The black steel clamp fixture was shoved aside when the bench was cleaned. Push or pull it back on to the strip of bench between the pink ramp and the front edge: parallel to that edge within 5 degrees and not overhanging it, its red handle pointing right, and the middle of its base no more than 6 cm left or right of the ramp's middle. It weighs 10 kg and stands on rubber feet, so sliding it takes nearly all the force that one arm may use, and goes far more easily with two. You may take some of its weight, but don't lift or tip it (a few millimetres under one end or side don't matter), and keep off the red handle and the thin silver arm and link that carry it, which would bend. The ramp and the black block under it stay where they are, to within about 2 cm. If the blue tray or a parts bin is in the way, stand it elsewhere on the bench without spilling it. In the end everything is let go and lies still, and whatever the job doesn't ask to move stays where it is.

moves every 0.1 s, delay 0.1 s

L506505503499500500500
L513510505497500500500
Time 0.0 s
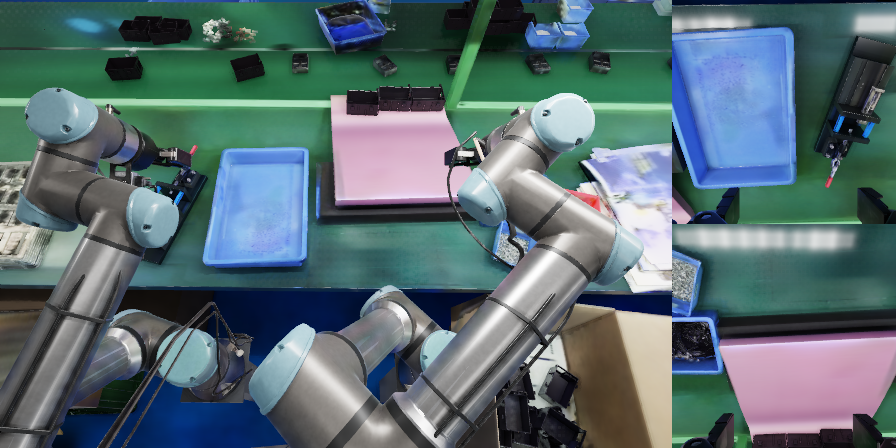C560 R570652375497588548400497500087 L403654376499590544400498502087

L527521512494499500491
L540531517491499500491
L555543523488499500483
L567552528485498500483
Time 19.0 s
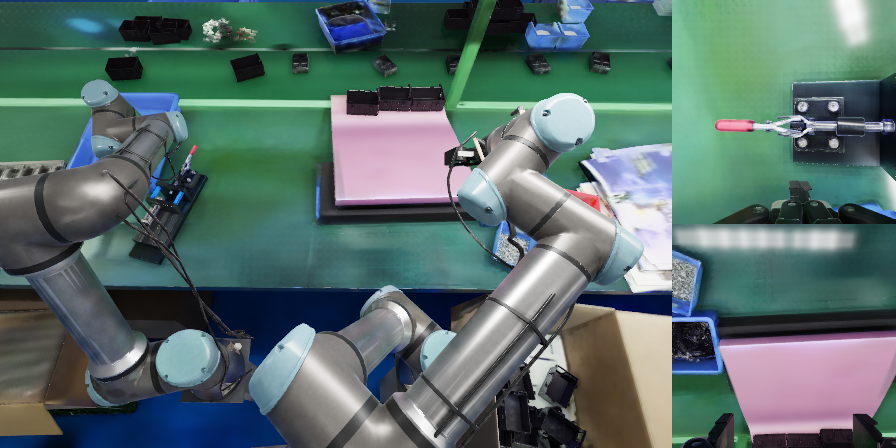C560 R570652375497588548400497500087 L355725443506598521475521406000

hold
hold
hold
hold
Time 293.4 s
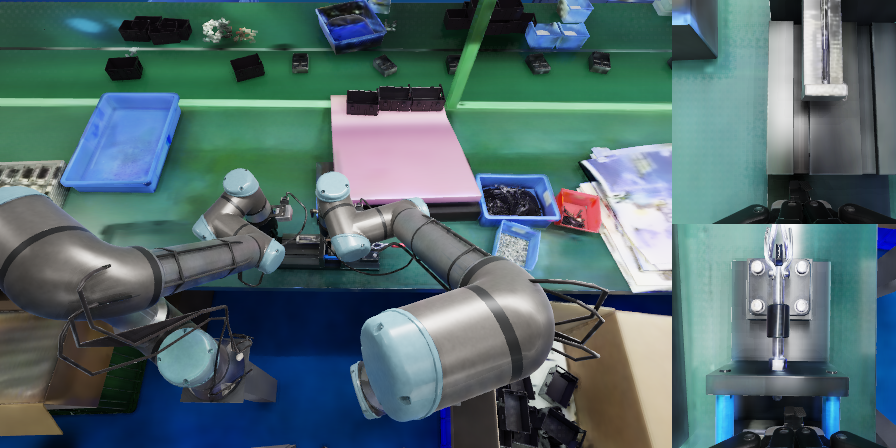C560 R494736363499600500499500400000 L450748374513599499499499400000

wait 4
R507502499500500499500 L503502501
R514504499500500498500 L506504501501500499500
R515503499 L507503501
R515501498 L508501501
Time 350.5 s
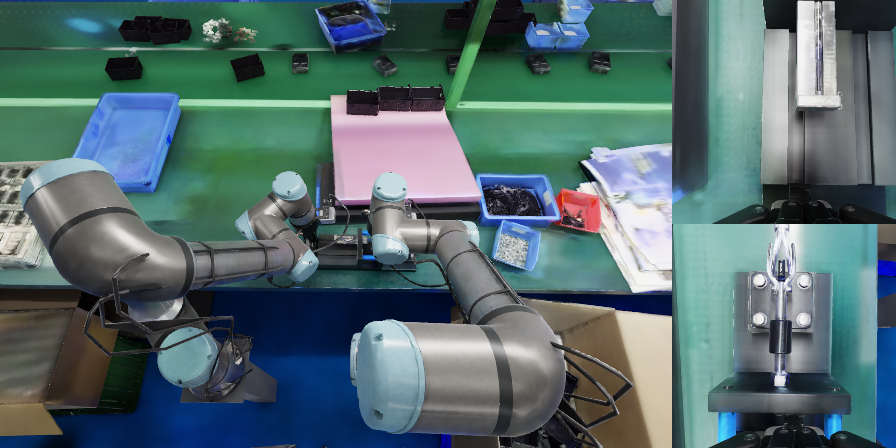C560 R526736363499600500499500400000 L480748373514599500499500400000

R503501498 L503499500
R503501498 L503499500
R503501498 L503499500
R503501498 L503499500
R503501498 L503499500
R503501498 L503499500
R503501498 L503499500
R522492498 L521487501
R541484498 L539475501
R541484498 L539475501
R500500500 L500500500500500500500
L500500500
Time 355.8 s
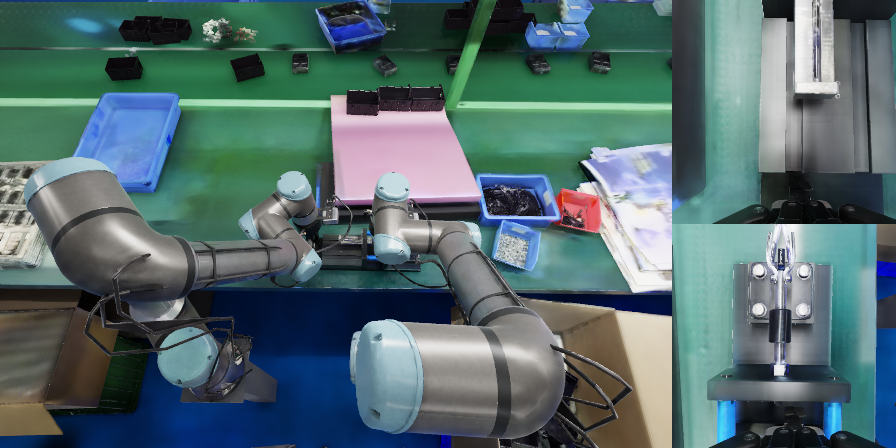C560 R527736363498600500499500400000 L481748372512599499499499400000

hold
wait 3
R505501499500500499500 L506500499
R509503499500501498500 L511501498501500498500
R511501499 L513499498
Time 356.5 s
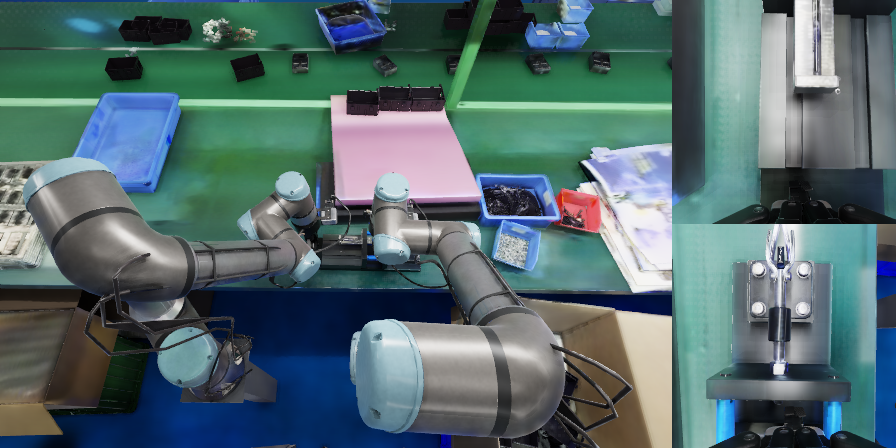C560 R527737363498600499499499400000 L481748372512599499499499400000

R511499500 L513498498
R508498500 L509498498
R505498500 L506498499
R503498500 L504499500
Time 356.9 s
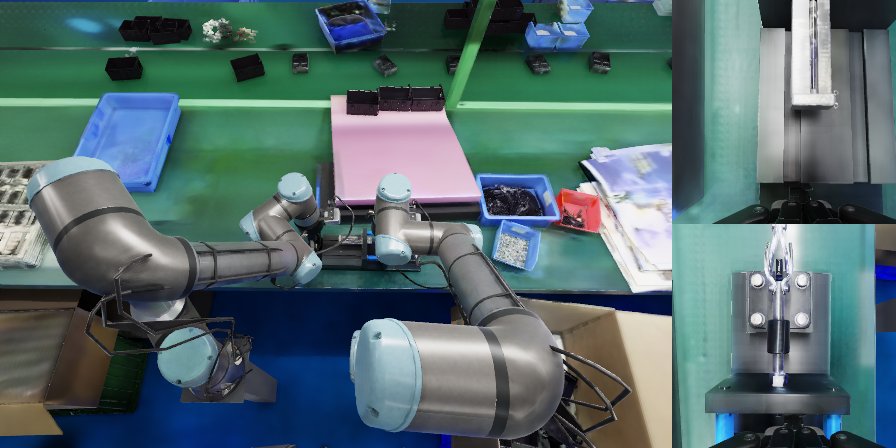C560 R529737363500600500499500400000 L483748372514599500499500400000

R503499500 L502499500
R503499500 L502499500
R503499500 L502499500
R503499500 L502499500
R503499500 L502499500
R503500500 L502499500
R503500500 L502499500
R503500500 L502499500
R503500500 L502499500
R503500500 L502499500
R520493500 L519487501
R537486500 L535475501
R537486500 L535476501
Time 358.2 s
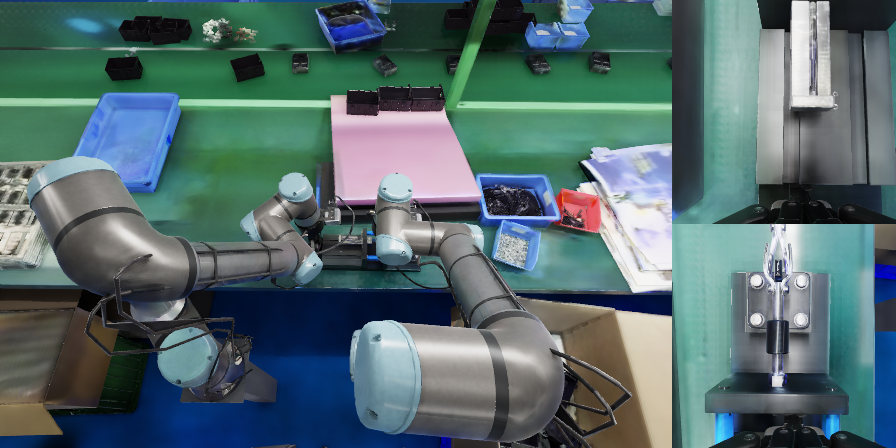C560 R530736363499600499499499400000 L484748372513599500499500400000

R535488501 L533478501
R500500500 L500500500500500500500
R500500500
R496502500 L497501500
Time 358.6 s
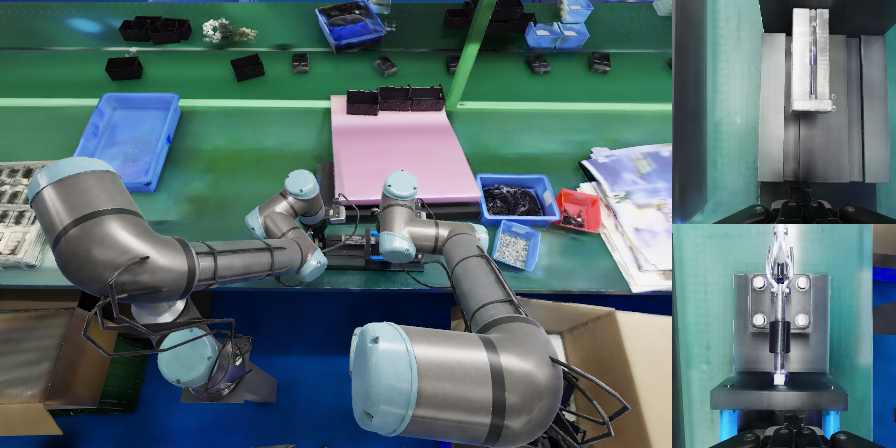C560 R532735363499600499499499400000 L486746372512599499499499400000

R493502500 L494503500
R492502500 L489507500
R488504500 L491506500
R490503500 L493504500
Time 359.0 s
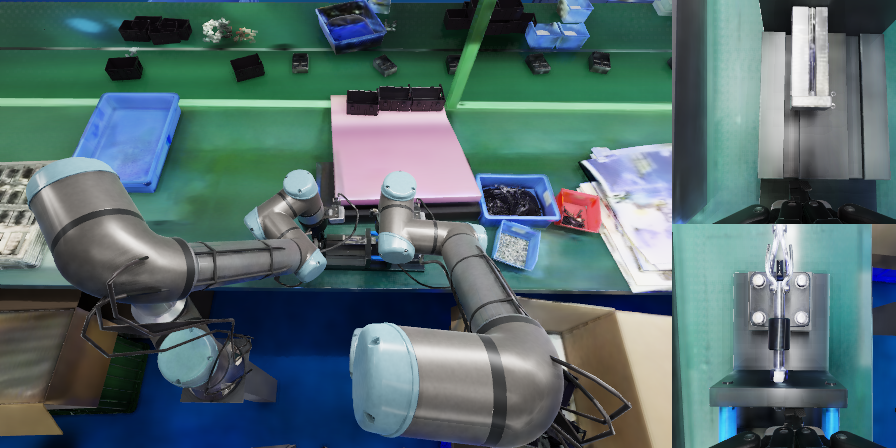C560 R531735363500600499499499400000 L486746372513599499499500400000

R493502500 L496503500
R495502500 L498502500
R497501500
hold
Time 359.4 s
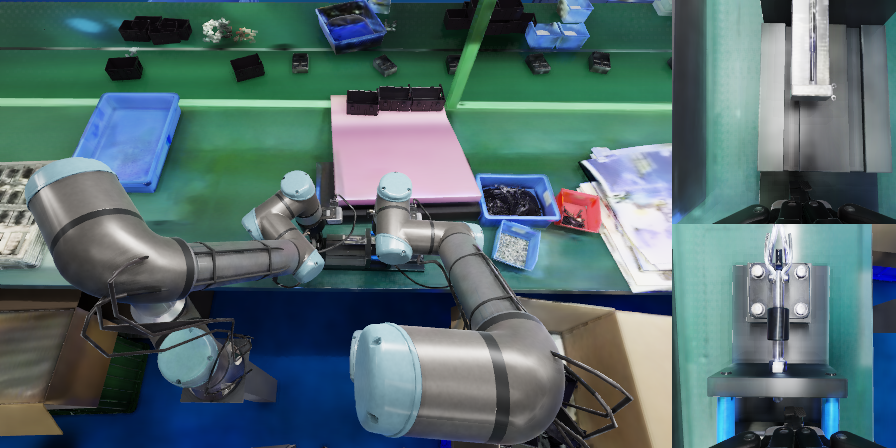C560 R530736363500600500499500400000 L484746372513599500499500400000

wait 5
R506503501 L504503499
R512505501 L508507498500501498500
R514504500 L509505498
R513501500 L510502497
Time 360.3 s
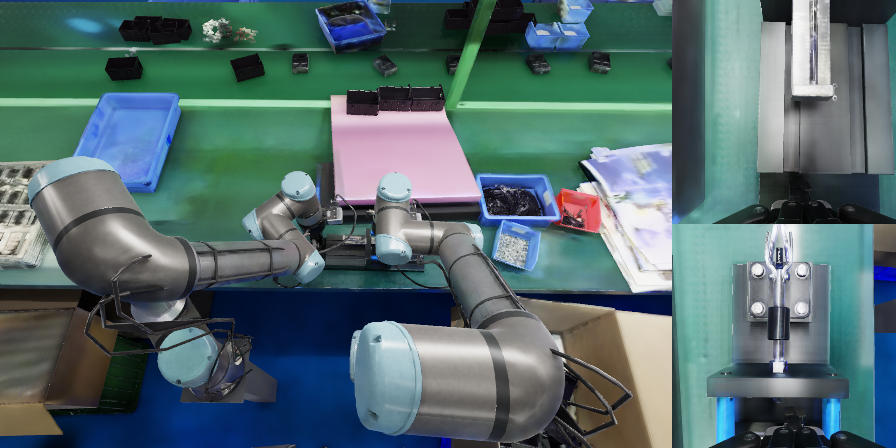C560 R530736363500600500499500400000 L485747372513599499499500400000

R510500500 L507500498
R506499500 L505499498
R504499500 L503499499
R502499499 L502499500
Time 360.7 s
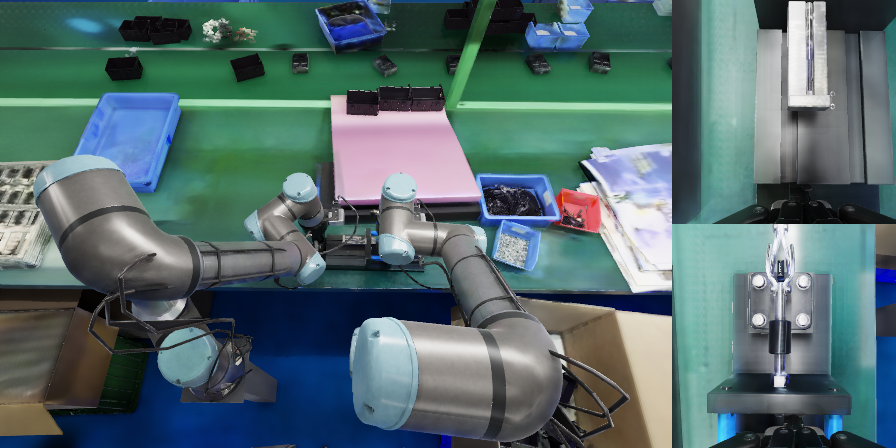C560 R532737363500600500499500400000 L486748372514599499498500400000

R502499499 L502499500
R502499499 L502499500
R502499500 L502499500
R502500500 L502499500
R502500500 L502499500
R502500500 L502499500
R502500500 L502499500
R502500500 L502499500
R502500500 L502499500
R519492500 L518488500
R536485500 L534476500
R536485500 L534476500
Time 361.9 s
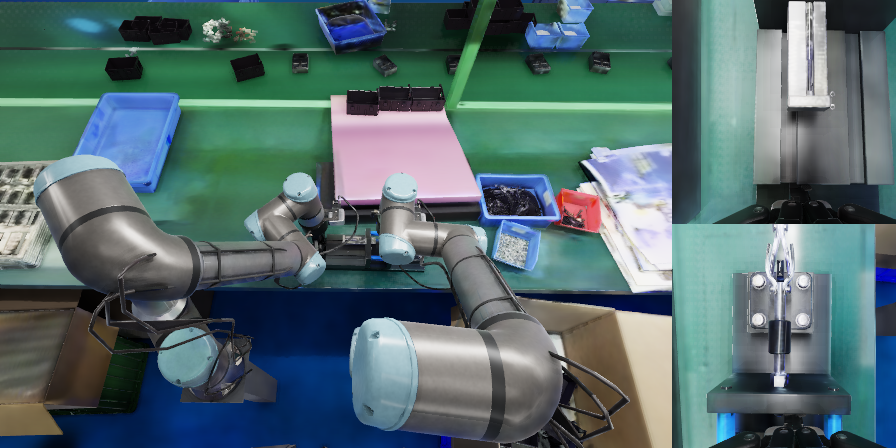C560 R533736363499600500499500400000 L487748371513599499499499400000

R500500500500500500500 L500500500500500500500
R500500500 L500500500
R498501500 L498502500
R494503500 L494505500
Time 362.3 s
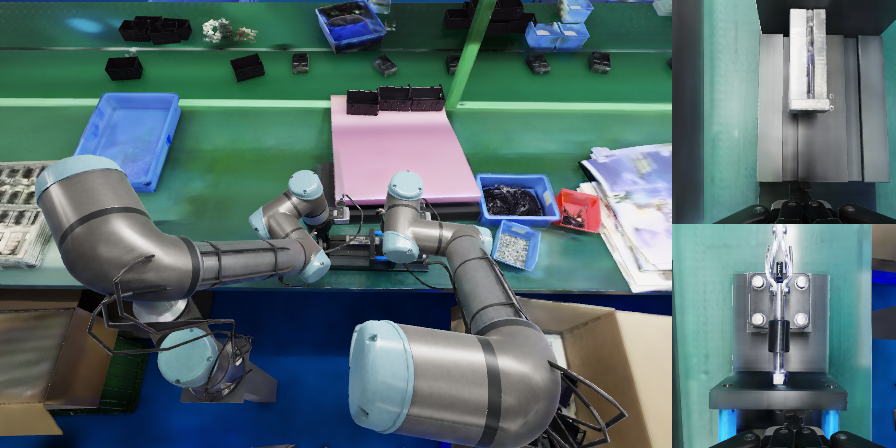C560 R535735363499600499499499400000 L489746372513599499499499400000

R495503499 L495504500
R495502500 L495503500
R497501500 L497502500
R498501500
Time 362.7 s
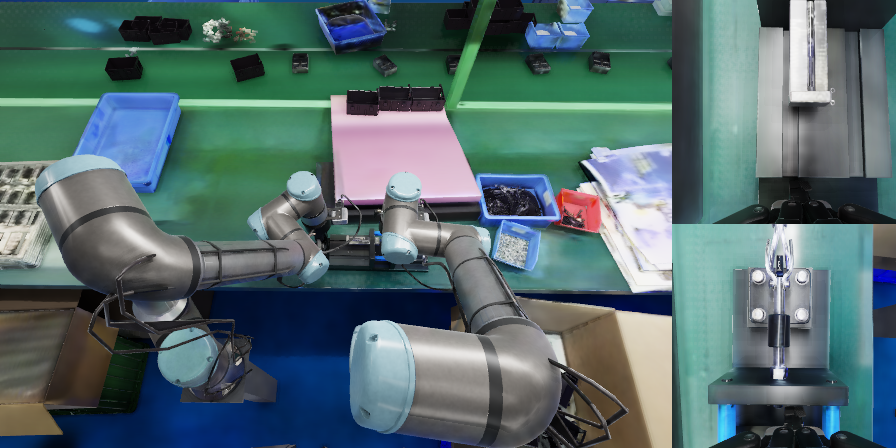C560 R534736363499600499499499400000 L488747372513599499499499400000

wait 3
R503503500 L503503500500500499500
R506506499 L505506500501500498500
R507504499 L507505500
R508501499 L508502500
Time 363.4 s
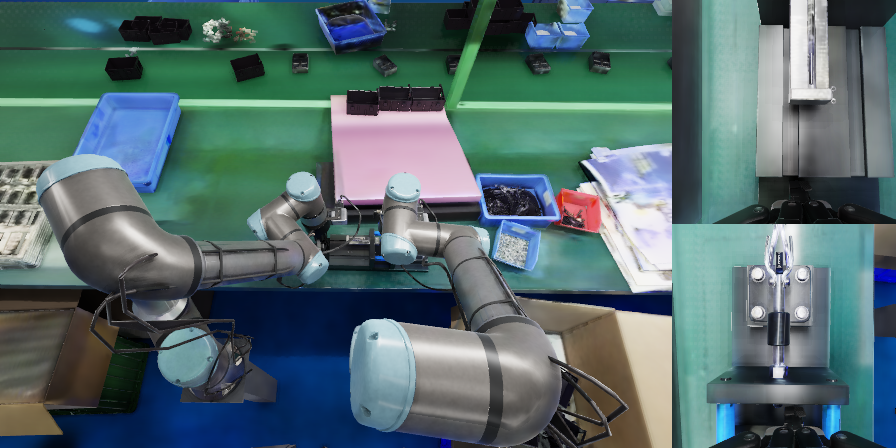C560 R534736363499600500499499400000 L488748372514599499499499400000

R507499500 L506500500
R505499500 L504499500
R503499500 L503499500
R502499500 L503499500
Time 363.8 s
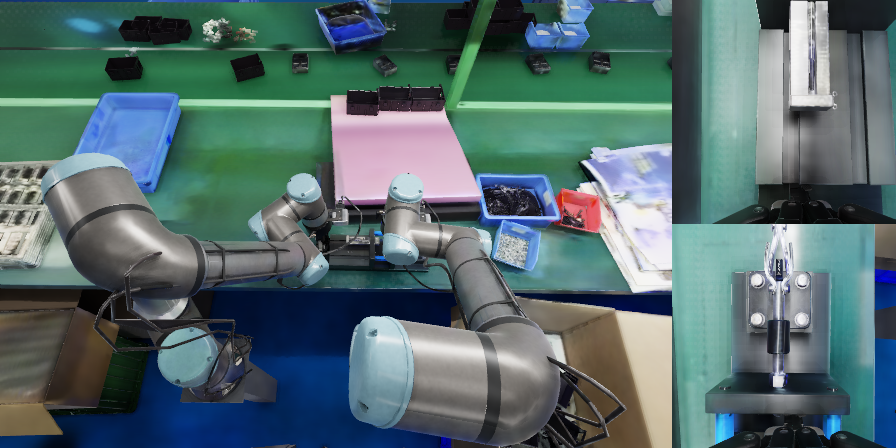C560 R535737363499600500499500400000 L489748372514599500499500400000

R502499500 L502499500
R502499500 L502499500
R502499500 L502499500
R502499500 L502499500
R502499500 L502499500
R502499500 L502499500
R502499500 L502499500
R502499500 L502499500
R502499500 L502499500
R521491500 L520487500
R540483500 L539475500
R540484500 L538475500
R500500500500500500500 L500500500500500500500
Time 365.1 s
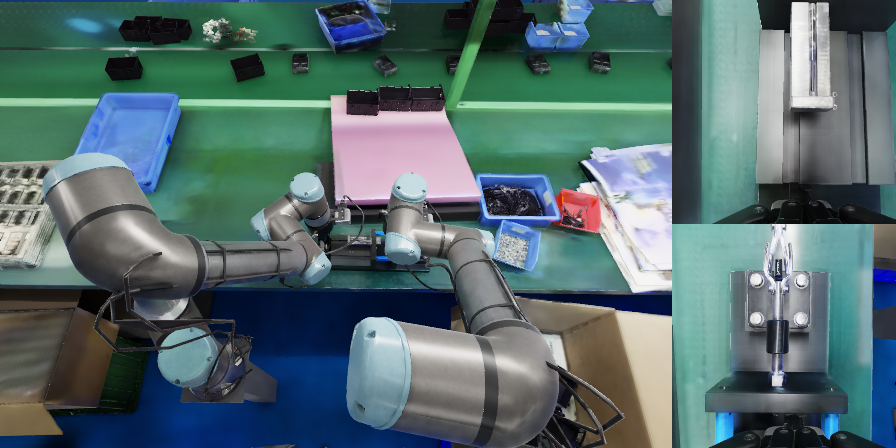C560 R536736362498600499499499400000 L491747372513599499499500400000

R500500500 L500500500
R498501500 L496503500
R497502501 L497503500
R493503501 L497502500
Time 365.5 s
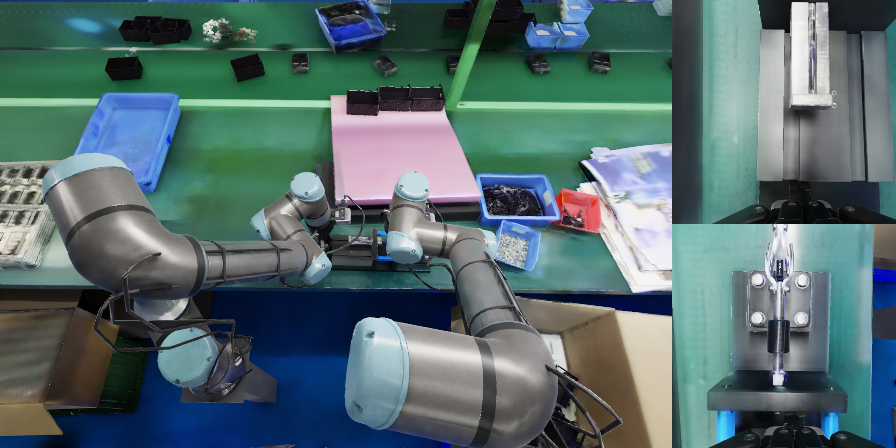C560 R537736362497600499499499400000 L491747372514599500499500400000

R494503501 L498502500
R496502501 L498501500
R497501500
hold
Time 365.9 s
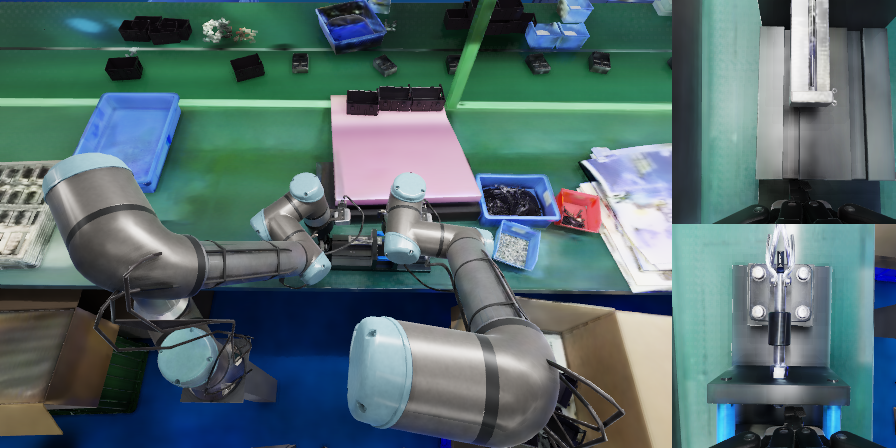C560 R535736362497600499499499400000 L490748372514599500499500400000

hold
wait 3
R504502500500501498500 L502501499
R508504500501501496500 L504503498
R509502500501501496500 L506501498
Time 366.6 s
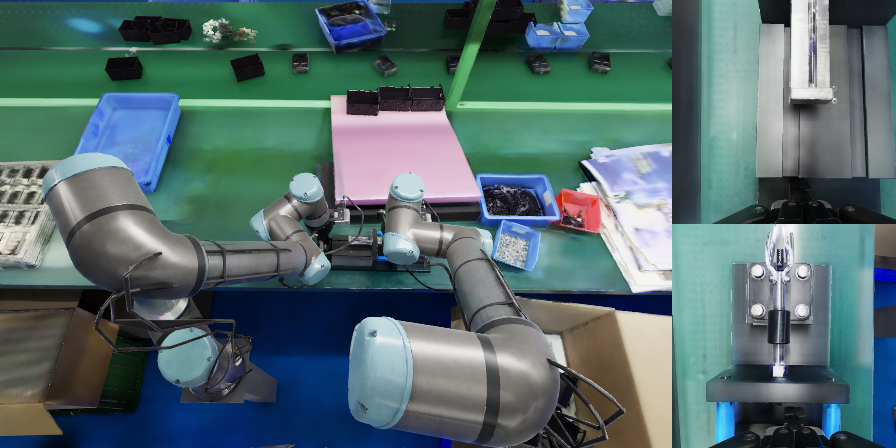C560 R535736362498600499499499400000 L490748372513599500499500400000

R509500500 L507499498
R507499500 L506499499
R505499500 L505498500
R503499500 L503499500
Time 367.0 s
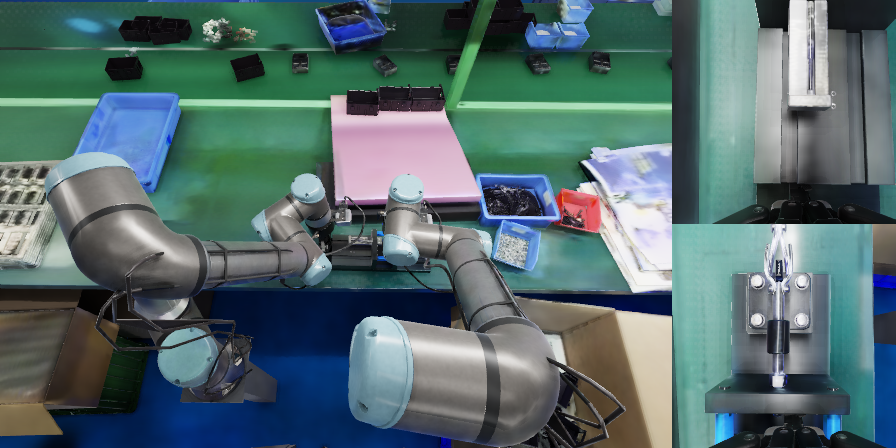C560 R537737362501600500499500400000 L491748371513599500499500400000

R503499500 L503499500
R503499500 L502499500
R503499500 L502499500
R503499500 L502499500
R503499501 L502499500
R503499501 L502499500
R503499501 L503499500
R503499501 L503499500
R503499501 L503499500
R503499501 L502499500
R520492500 L519487500
R537485500 L536475499
R537485500 L535475499
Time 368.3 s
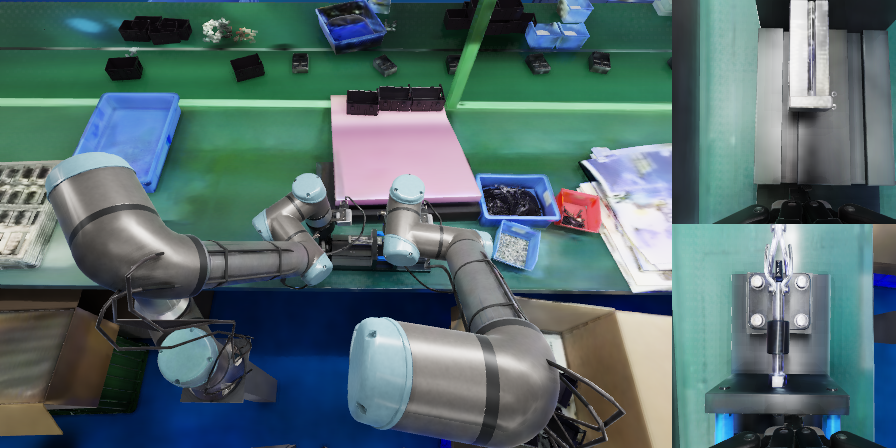C560 R537737362500600500499500400000 L491748371512599499499500400000

R500500500500500500500 L500500500500500500500
L500500500
R498501501 L495510499
R497502501 L496510499
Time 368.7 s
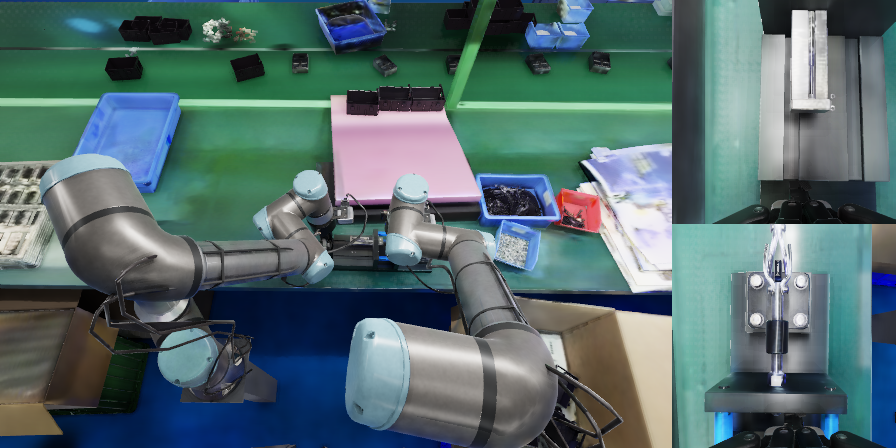C560 R538736362499600500499499400000 L492746372513599500499500400000

R493503501 L496507499
R494502501 L497504499
R495502501 L498502499
R497501500
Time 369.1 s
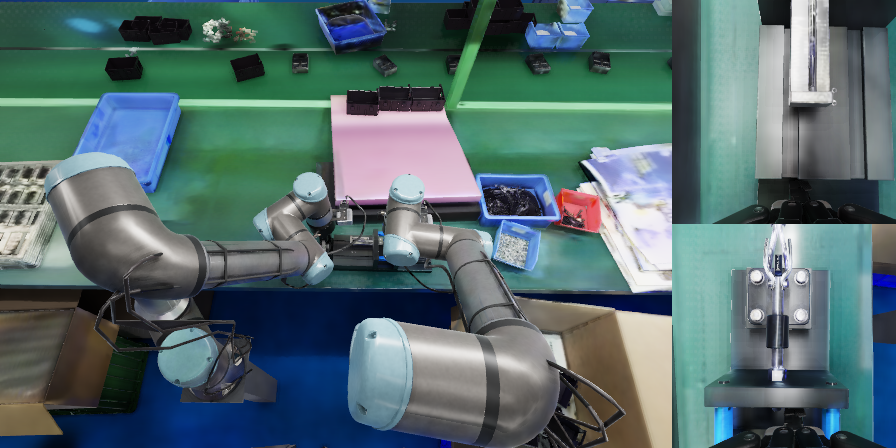C560 R537737362500600500499500400000 L491748371512599499499499400000

hold
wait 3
R503501501 L502502500
R506502501 L504504499500501498500
R508500501 L506502499
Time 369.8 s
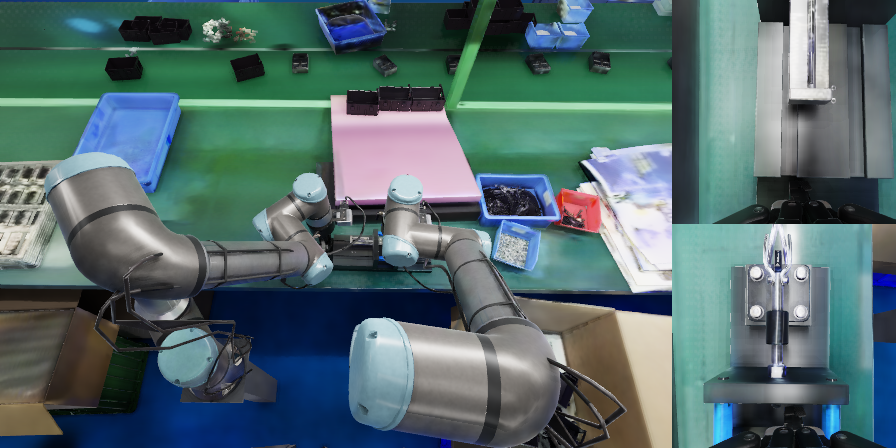C560 R536737362500600500499500400000 L491748371512599499499499400000

R509498501 L507500499
R507498501 L506499499
R505498500 L505498499
R503498500 L504498500
